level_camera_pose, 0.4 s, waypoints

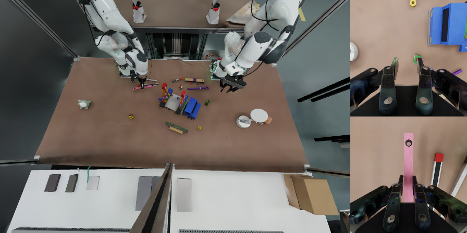R -318 937 617, -25 97 -4, -19 -1 98, 18. L 352 687 419, -9 98 -19, -90 0 44, 32. Camera 1053, 0 95 31, 100 0 0
R420734404475597496481499598018 L588672355491598481410500544032

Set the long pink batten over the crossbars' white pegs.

R438718393485599493436496577000
